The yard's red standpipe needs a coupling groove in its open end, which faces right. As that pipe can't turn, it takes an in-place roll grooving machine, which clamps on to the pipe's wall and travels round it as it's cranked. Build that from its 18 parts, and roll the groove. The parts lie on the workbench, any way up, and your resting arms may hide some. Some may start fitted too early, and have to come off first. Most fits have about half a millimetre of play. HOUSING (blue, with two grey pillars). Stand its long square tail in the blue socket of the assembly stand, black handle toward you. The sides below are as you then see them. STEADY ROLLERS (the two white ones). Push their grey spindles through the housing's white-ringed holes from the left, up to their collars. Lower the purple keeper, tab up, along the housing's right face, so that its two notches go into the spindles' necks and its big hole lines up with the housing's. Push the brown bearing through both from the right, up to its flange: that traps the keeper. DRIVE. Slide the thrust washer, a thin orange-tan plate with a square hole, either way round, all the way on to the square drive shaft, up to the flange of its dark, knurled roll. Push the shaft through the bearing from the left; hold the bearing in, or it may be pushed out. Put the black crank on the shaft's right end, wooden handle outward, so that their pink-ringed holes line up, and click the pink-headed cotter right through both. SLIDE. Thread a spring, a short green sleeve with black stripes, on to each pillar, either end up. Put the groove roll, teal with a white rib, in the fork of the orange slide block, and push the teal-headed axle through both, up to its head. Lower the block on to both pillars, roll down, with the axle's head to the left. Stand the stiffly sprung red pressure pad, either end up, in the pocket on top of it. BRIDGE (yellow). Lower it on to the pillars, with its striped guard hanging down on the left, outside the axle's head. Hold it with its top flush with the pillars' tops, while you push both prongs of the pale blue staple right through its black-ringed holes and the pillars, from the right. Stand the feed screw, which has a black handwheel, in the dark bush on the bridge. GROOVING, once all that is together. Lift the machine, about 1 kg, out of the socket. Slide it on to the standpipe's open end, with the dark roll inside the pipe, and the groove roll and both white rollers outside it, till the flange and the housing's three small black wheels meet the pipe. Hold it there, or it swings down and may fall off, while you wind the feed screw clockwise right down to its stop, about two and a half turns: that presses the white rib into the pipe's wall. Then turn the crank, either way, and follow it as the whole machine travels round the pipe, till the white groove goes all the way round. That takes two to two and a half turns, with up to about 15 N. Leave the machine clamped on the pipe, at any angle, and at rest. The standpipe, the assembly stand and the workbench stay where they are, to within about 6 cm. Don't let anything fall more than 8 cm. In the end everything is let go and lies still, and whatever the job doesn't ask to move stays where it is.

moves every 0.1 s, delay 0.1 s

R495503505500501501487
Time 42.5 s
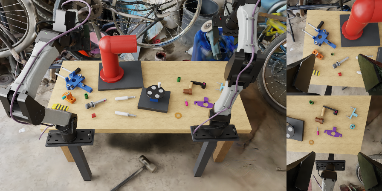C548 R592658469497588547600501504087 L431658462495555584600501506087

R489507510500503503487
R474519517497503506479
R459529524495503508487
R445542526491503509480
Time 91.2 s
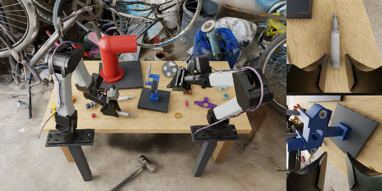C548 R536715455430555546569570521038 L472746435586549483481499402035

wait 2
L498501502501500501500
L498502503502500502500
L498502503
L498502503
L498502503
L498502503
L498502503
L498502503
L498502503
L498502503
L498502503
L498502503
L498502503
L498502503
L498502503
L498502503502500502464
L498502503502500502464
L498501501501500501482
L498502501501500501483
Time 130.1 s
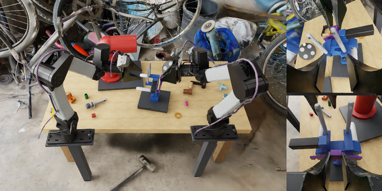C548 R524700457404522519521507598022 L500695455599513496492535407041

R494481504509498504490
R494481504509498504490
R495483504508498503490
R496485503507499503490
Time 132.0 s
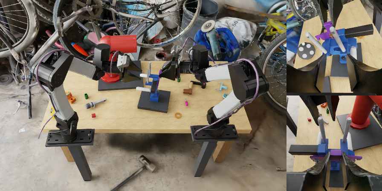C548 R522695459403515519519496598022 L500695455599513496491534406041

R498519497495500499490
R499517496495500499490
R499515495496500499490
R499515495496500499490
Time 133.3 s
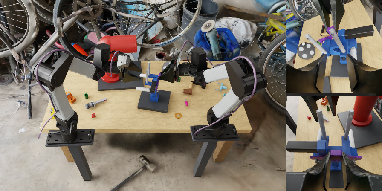C548 R521699458403517519519500598022 L500695455599513496491534406041

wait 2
R500501501501500500490
R499503502502500501490
R499507503
R498509503502501500490
R498508502501501500490
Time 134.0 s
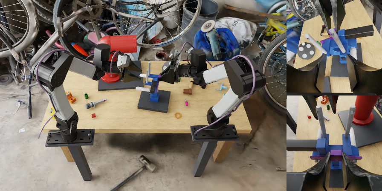C548 R521702458403518519519501598022 L500695455599513496491534406041

R499508501501500499490
R499505501
R499503501
R499503501
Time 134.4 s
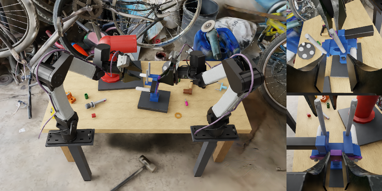C548 R521703458404518519520501598022 L500695455599513496491534406041

R499503501
R499503501
R499503501
R499503501
R499503501
R499503501
R499503501
R499503501
R499503501
R499503501
R499503501501500500514
R499503501501500500508
R499503501501500500507
R502500503
R502499503
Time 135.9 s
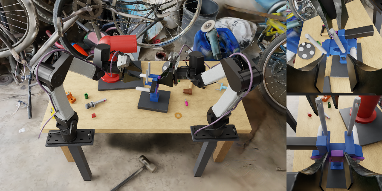C548 R520704458403518518519501598030 L500695455599513496491534406041

R502499503
R502499503
R502499503
R502499502
R501499502
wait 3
R505500498498500499500
R510501495496499498500
R513499493496499498500
R514496489496498498500
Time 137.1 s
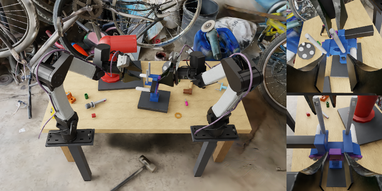C548 R523704459404519520521501598030 L500695455599513496491534406041

R513494487496497499500
R513494486495496499500
R513496486494496499505
R513497486494496499505
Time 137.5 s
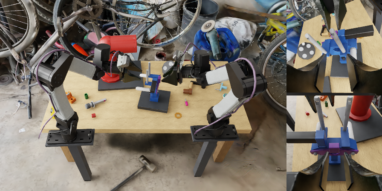C548 R527702458404519521521500598032 L500695455599513496491534406041

R513498486493496498508
R514499486492496498505
R518501491490500494509
R522501496490504491506
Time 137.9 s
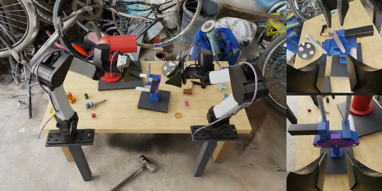C548 R533703457405524522523504597043 L500695455599513496491534406041

R523510505489508482509
R524523511488512474506
R527533512486512467500
R531541510484511463500
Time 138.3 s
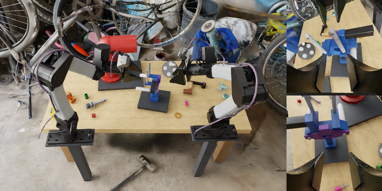C548 R539705463414541530534503594050 L500695455599513496491534406041

R534541503483506459500
R538537499483503457500
R542531495483498454500
R546527491481495453500
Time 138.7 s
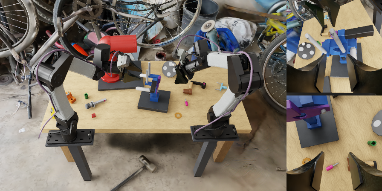C548 R548715469438574528541499591050 L500695455599513496491534406041

R548521489480490452500
R550515488479487451500
R542512497482485456500
R535511505485484460500
